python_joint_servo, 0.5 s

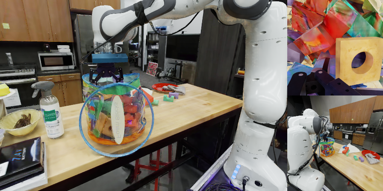R joints 10 10 20 -102 -6 113 56, 532 302 210, 0 0 -100, 40 92 0, 88. Camera -78 646 436, 68 -65 -34, -68 -73 2
arm.servo_j([0.181, 0.171, 0.354, -1.785, -0.098, 1.973, 0.982])
arm.gripper.move(0.088)

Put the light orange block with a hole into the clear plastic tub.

arm.servo_j([0.183, 0.140, 0.356, -1.623, -0.082, 1.783, 0.965])
